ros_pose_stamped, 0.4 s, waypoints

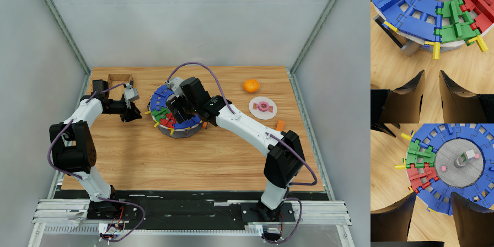R 348 42 192, 51 56 -65, 74 -67 1, 60. L 390 229 107, 31 -79 -53, -92 -39 4, 24. Camera -142 -3 941, 50 2 -86, 2 -100 -2
right_pose: {position: {x: 0.3483, y: 0.0421, z: 0.1922}, orientation: {x: -0.830, y: -0.372, z: -0.383, w: 0.165}}
right_gripper: {position: 0.0596}
left_pose: {position: {x: 0.3904, y: 0.2290, z: 0.1074}, orientation: {x: 0.736, y: -0.474, z: 0.394, w: 0.281}}
left_gripper: {position: 0.0238}

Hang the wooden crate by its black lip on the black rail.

right_pose: {position: {x: 0.3936, y: -0.1165, z: 0.1994}, orientation: {x: -0.884, y: -0.144, z: -0.443, w: 0.051}}
left_pose: {position: {x: 0.4431, y: 0.3140, z: 0.1230}, orientation: {x: 0.821, y: -0.315, z: 0.444, w: 0.172}}
left_gripper: {position: 0.0246}
